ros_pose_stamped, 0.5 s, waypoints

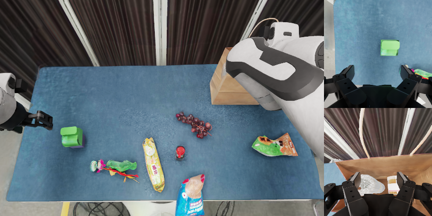R 647 -291 246, 57 12 -81, 1 -99 -13, 66. L 390 386 240, -1 0 -100, 13 -99 0, 85. Camera 206 -22 857, 38 3 -92, 2 -100 -2
right_pose: {position: {x: 0.6467, y: -0.2909, z: 0.2457}, orientation: {x: -0.951, y: 0.015, z: -0.301, w: 0.065}}
right_gripper: {position: 0.0657}
left_pose: {position: {x: 0.3902, y: 0.3855, z: 0.2403}, orientation: {x: -0.998, y: -0.065, z: 0.002, w: 0.002}}
left_gripper: {position: 0.0845}

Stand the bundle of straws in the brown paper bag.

right_pose: {position: {x: 0.6183, y: -0.3120, z: 0.3466}, orientation: {x: -0.979, y: 0.102, z: -0.174, w: 0.027}}
right_gripper: {position: 0.0848}
